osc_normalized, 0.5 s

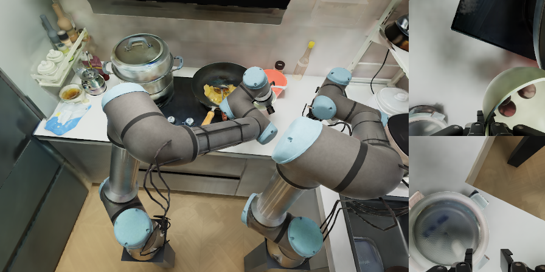R 485 -405 147, 0 0 -100, -39 92 0, 35. L 548 -220 213, 35 -39 -85, 91 35 21, 5. Camera -162 49 1031, 55 1 -84, 4 -100 1

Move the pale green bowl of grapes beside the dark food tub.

[0.000, 0.000, 0.000, 0.000, 0.000, 0.000, 0.22, -0.065, -0.330, -0.274, 0.007, 0.002, -0.108, 1.00]
